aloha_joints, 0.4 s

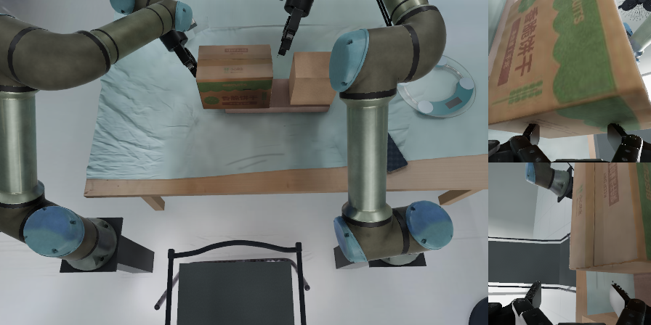R joints 97 -42 43 -31 -65 93, 513 -133 235, -83 33 -46, 49 3 -87, 78. L joints 65 -48 73 -73 -142 -109, 512 130 127, -71 -54 -45, -55 3 84, 78. Camera -157 -16 993, 39 1 -92, -1 -100 -1
[1.137, -0.838, 1.276, -1.270, -2.478, -1.895, 0.89, 1.695, -0.725, 0.742, -0.549, -1.130, 1.622, 0.89]

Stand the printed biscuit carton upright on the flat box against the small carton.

[1.137, -0.838, 1.276, -1.270, -2.478, -1.895, 0.89, 1.682, -0.780, 0.757, -0.564, -1.141, 1.617, 0.90]
